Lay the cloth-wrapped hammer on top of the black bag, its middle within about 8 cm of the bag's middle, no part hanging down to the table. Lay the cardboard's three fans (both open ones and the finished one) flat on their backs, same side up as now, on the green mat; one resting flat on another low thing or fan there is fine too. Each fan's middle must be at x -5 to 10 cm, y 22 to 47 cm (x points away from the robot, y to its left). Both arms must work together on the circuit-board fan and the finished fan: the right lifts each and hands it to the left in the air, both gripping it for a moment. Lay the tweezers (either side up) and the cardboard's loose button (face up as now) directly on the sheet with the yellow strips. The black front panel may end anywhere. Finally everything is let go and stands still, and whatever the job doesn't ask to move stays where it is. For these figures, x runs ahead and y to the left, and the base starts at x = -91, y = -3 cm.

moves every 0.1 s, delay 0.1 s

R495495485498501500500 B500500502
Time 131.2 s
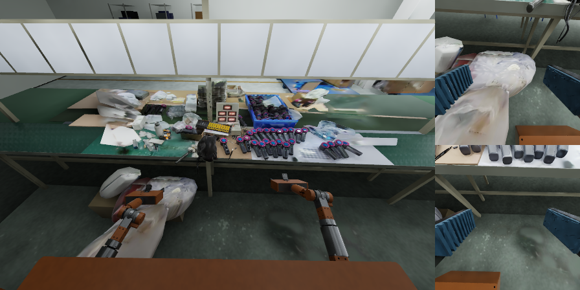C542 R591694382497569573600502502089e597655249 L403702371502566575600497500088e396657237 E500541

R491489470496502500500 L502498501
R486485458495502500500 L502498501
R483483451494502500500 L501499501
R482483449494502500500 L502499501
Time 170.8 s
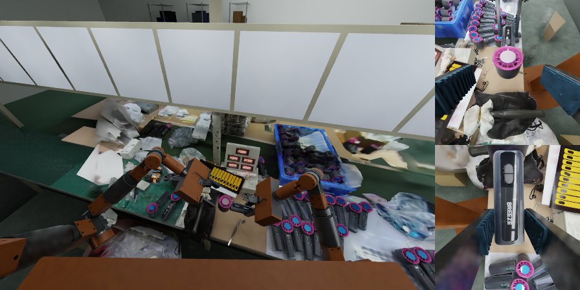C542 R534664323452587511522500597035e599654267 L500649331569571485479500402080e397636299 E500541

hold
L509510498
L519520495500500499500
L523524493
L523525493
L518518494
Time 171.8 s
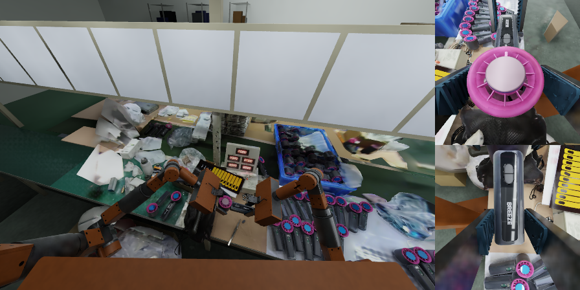C542 R534664323452587511522500598035e599654267 L512662328569570485479500402058e404641295 E500541

L500500500501500500460
L500500500500500500460
L500500500500501500460
L500500500500500500460
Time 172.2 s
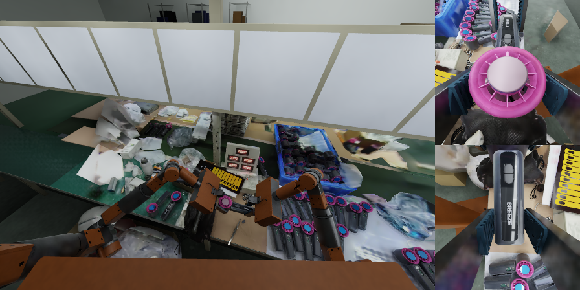C542 R534664323452587511522500598035e599654267 L512662328569570484479499402057e404641295 E500541

hold
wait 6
R500499500501500500517
R500499500500500500517
R508487498500500500513 L483499504
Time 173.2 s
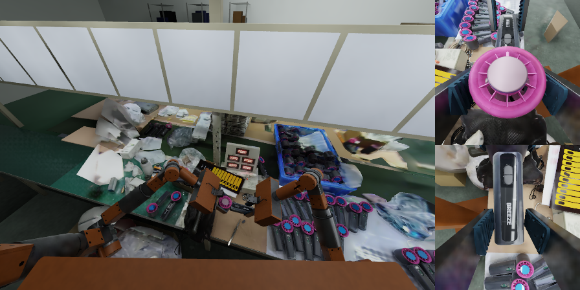C542 R533664323452587511522500597049e600654268 L512663328569571485479499402057e401640294 E500541

R515475497 L466497508
R509483497499508499500 L449498512501497500490
R502495497498517499500 L439498513501494500490
R494507495497522499500 L436501513500488500490
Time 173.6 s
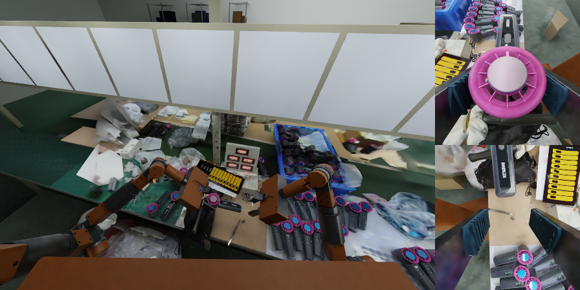C542 R537658322454587516536502593050e598654268 L492662332570570488483500402057e388640290 E500541

R490515494496525498500 L436502513500483500490
R489517493496525499494 L435503510499482501490
R489518494497526499494 L435503510499482501490
R488519492496526498494 L435503511500482500490
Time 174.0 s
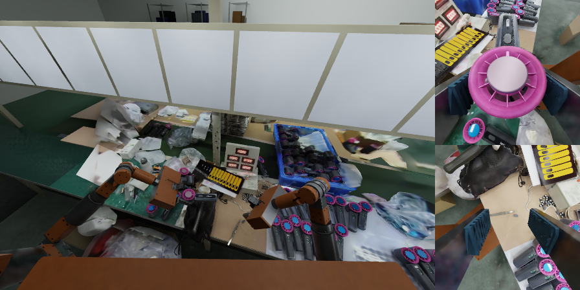C542 R534665321466590528571505570046e589657258 L464662338571570507510500400057e368640276 E500541

R487518492496525499500 L435503510500482501490
R488517493496525499500 L436503510500482501490
R488518492495525498500 L436502510500482500490
R488518493496526498494 L435506509499481501490e470487460
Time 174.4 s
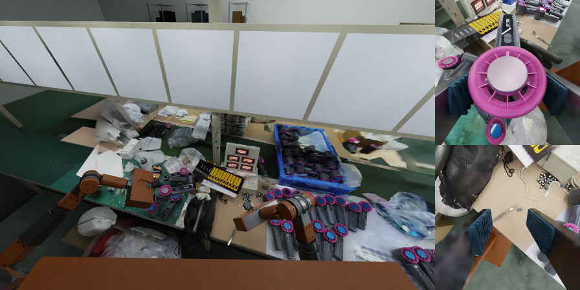C542 R530673318482592533593506536043e576658247 L436662343566570526537500407057e354637259 E500541

R487518493496526499495 L435508509500481501490e476488461
R488518493496525499495 L441518507500479501490
R489518494496525499500 L447528506499476500490
R491518494495526499495 L458539501499476499490
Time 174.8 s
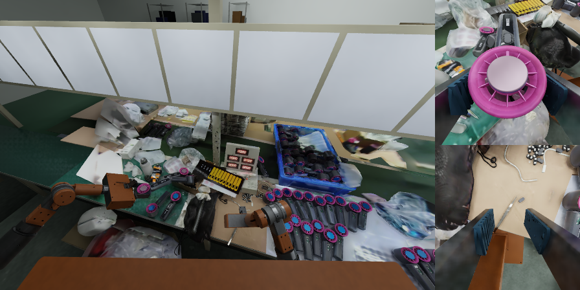C542 R526681316498594533600505494037e563656239 L410669348553571547565501424057e350637241 E500541

R492517496495526499500 L466546500499476500490
R493525499496523499500 L474551498499477499490
R494533500497521499500 L479552499500478499490
R498529500497516499500 L489545497499486500490
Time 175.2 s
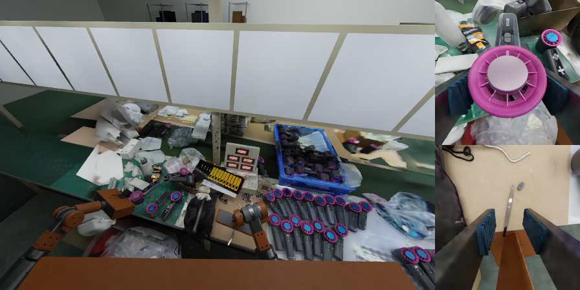C542 R523693316511596526590501457034e553652236 L396690349533570563588501452057e363646226 E500541

R500523502497512499500 L499536497499494499490
R501511502499506500500 L500518500
L500504499
hold
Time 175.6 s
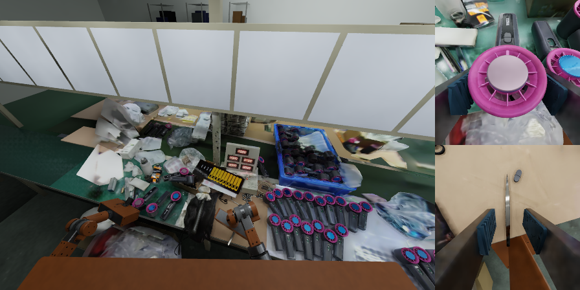C542 R523699316514597522586500448034e551651236 L396700348530571564590500457057e372650222 E500541

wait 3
R500511502 L500506500
R501522505500501499500 L500511500
R503520504 L500509499
R502515503 L501506500
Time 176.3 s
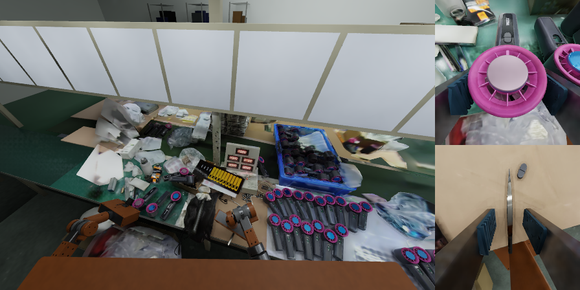C542 R523705318514596522585499448034e552651236 L395703348530571564591500457057e372650222 E500541

R502512503 L500506500
R502510502 L500505500
R501505501500500500467 L501503500500500500514
R501501500500500500467 L500501500500500500512
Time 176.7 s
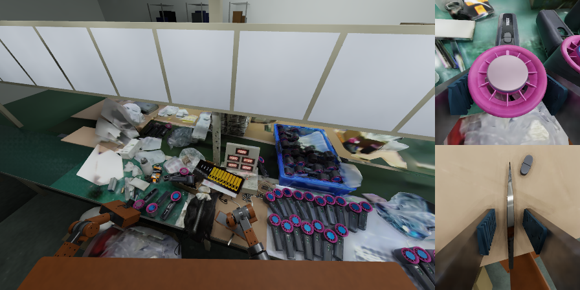C542 R524709319514596522585499448023e553652236 L395704348530571564591500458060e372651222 E500541

R500500500500500500478e505502503 L500500500500500500509
R500500500500500500490e504502503
R501499501500500500493
R500500500500500500493
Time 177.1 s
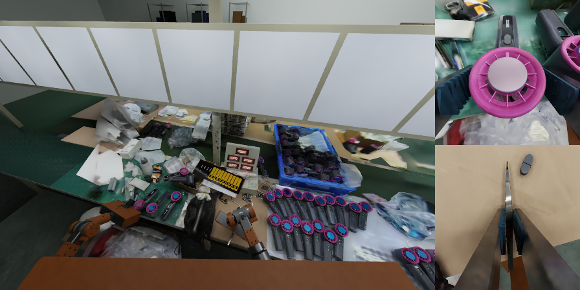C542 R524709319514597522585500448009e554652237 L395704348530571564591500457069e373651222 E500541

R500500500500500500493
R500489502500499500493 L498497497
R500478504500497500493 L497493494
R497464511501489500493 L496492492
R496453517501483501493 L496491491
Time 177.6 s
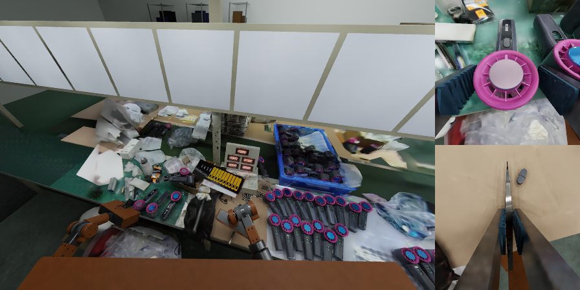C542 R525700320513597523589499455009e554652242 L395702346530570564590501457069e371650220 E500541

R495452528501480501493 L495489489
R494455535501478500493 L494488488
R494470537501477500493 L493486487
R494484536501477500493 L493483485
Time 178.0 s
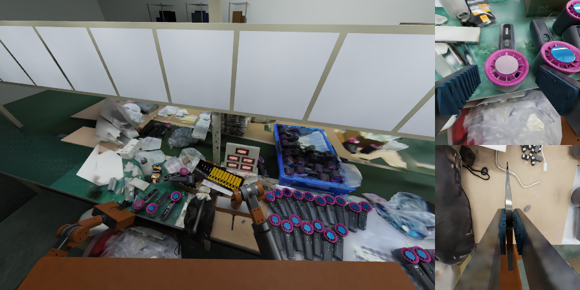C542 R521683334503596526599500488009e555650257 L392696342530570564590501457069e369647215 E500541

R495493538500478500493 L494480487
R494498542500477500493 L495479489
R494501544500477500493 L496477491
R494501544500478500493 L496476493
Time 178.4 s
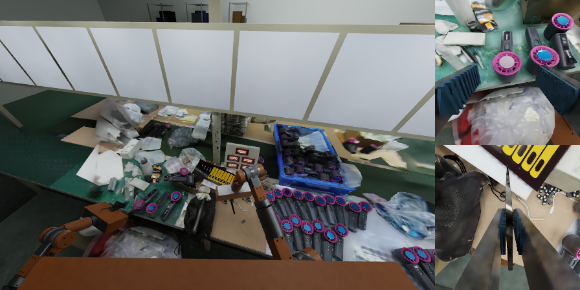C542 R518682351493597525597500525008e560645273 L390687337530571564590500457069e365644211 E500541

R494501544501478499493 L497477495
R494501544501477500493 L498478496
R494501543500477500493 L498481497
R495501543500478499493 L498484498
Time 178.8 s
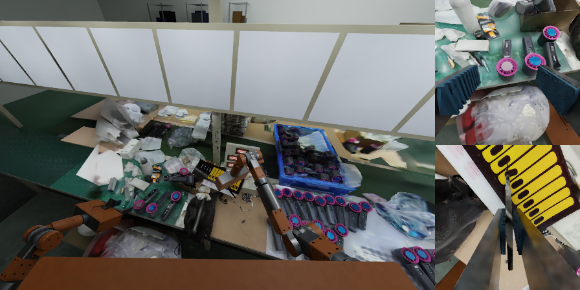C542 R514683369485596521582500558008e564637290 L389677335530571564590500457069e362642211 E500541

R496500536500481500493 L499488498
R497499530500485500493 L499491498
R499500515500493500493 L499495499
R500499503
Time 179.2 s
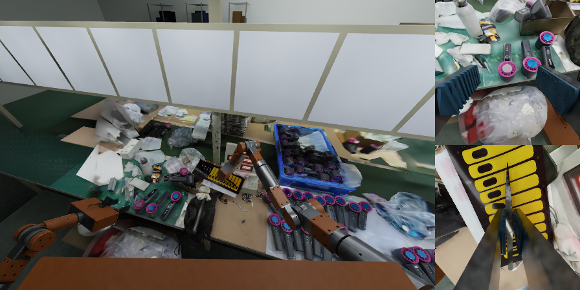C542 R513684382481596518567499574008e565628301 L389673334530570564590501457069e360641211 E500541

hold
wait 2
R501507498
R501514495
R500513496
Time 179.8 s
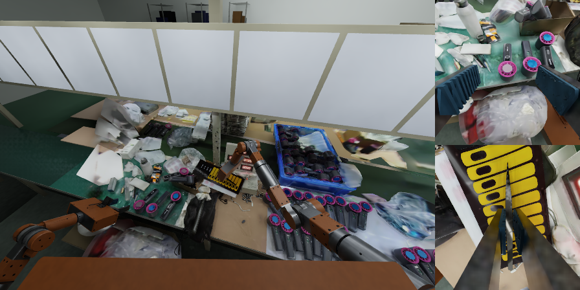C542 R513686381480596518567500574008e565629301 L389673334530570564590501457069e360641211 E500541

R500509499
R500504499500500500515
R500501499500500500515
R500501500500500500509
